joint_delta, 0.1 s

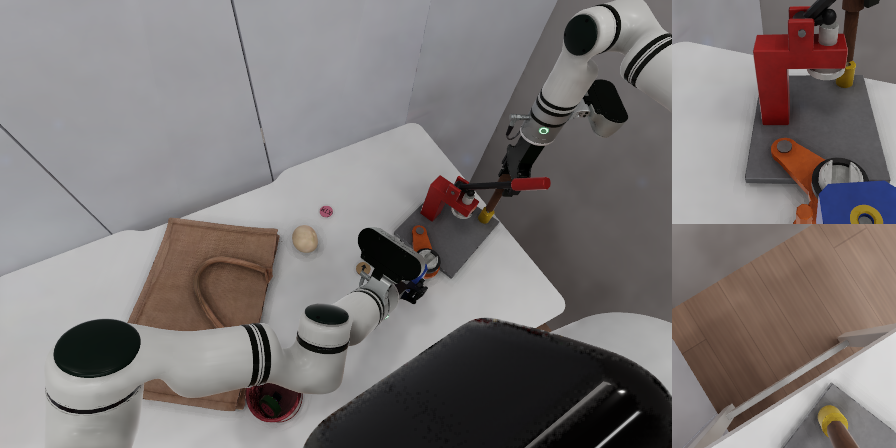R joints 42 65 -115 -47 79 85 116, 358 -455 156, -1 -1 -100, -86 51 0, 42. L joints -76 -109 -14 -83 -18 31 109, 290 -177 116, 28 -64 -71, -92 -40 1, 51. Camera 103 65 776, 45 -23 -86, -46 -89 0

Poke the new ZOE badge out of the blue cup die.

R500500500500500500500501 L441446500612445448516489
